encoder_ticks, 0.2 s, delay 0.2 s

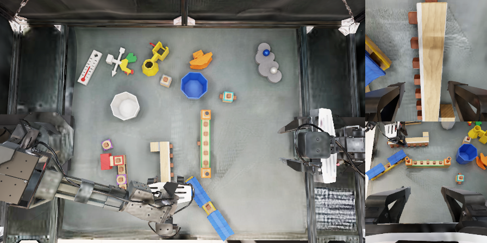R joints 2 -48 38 -1 64 2, -6 -235 273, -1 57 -82, 100 0 -2, 55. L joints -21 26 3 11 65 61, -116 53 47, 17 0 -99, -3 100 0, 60. Camera -8 10 864, 10 -1 -100, 1 -100 1
2069,1499,2476,2042,2778,2071,55,1810,2339,2087,2168,2784,2746,60

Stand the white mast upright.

2069,1499,2476,2042,2778,2071,56,1818,2367,2116,2176,2734,2737,61
